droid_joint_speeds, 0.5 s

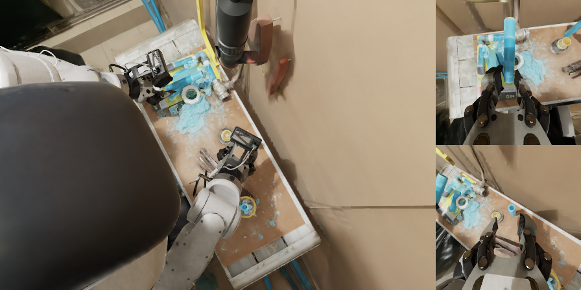R joints -96 -85 57 -120 -89 -2 57, 342 36 127, 58 50 -64, 59 -80 -10, 44. L joints 144 -44 -88 -132 54 23 -8, 240 287 87, 76 -9 -65, -9 -100 3, 21. Camera 213 -76 1070, 8 15 -99, 90 -45 0

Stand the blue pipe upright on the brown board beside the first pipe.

[-0.18, -0.04, 0.36, -0.27, 0.74, -0.09, 0.22, 0.59, -0.24, 0.13, 0.24, 0.25, 0.36, -0.63, 0.58, 0.96]
